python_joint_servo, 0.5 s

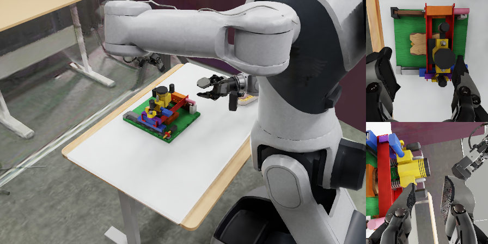R joints -81 -44 33 -89 -139 38 -16, 322 -63 162, 58 81 6, 9 -14 99, 33. L joints -7 -68 18 -70 13 -41 -32, 480 2 245, -1 -52 -86, -100 1 1, 69. Camera -219 846 883, 43 -64 -64, -83 -56 0
right.servo_j([-1.413, -0.766, 0.584, -1.558, -2.420, 0.659, -0.274])
right.gripper.move(0.033)
left.servo_j([-0.115, -1.193, 0.321, -1.219, 0.223, -0.711, -0.554])
left.gripper.move(0.069)

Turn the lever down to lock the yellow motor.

finish()
